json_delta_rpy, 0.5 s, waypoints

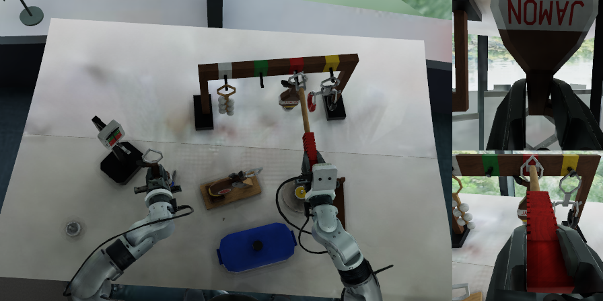R 423 -157 242, 98 13 -15, 13 -99 1, 22. L 398 212 156, 86 25 -44, -28 96 -1, 19. Camera 73 27 1132, 37 1 -93, 6 -100 1

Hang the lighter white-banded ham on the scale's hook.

{"right": {"position": {"x": 0.1, "y": 0.1, "z": -0.2}, "rotation": {"roll": 0.1, "pitch": 0.0, "yaw": 0.0}, "grip": 0.00}, "left": {"position": {"x": -6.9, "y": 15.3, "z": 22.9}, "rotation": {"roll": 2.6, "pitch": -10.1, "yaw": 11.1}, "grip": 0.06}}
